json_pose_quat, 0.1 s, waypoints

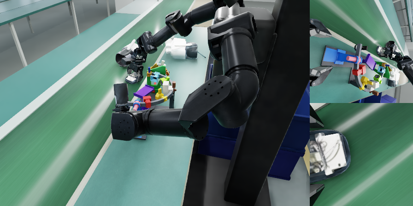R 569 -341 0, 26 13 -96, 81 -57 14, 106. L 359 301 201, 26 -79 -55, -94 -33 3, 64. Camera 52 989 788, 21 -79 -57, -97 -26 0
{"right": {"position": [0.569, -0.341, 0.000], "rotation": [0.003, 0.874, 0.464, 0.146], "gripper": 0.106}, "left": {"position": [0.359, 0.301, 0.201], "rotation": [0.285, 0.724, -0.503, 0.377], "gripper": 0.064}}

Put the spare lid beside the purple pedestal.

{"right": {"position": [0.569, -0.342, 0.001], "rotation": [0.005, 0.875, 0.460, 0.150], "gripper": 0.082}, "left": {"rotation": [0.285, 0.724, -0.502, 0.377]}}
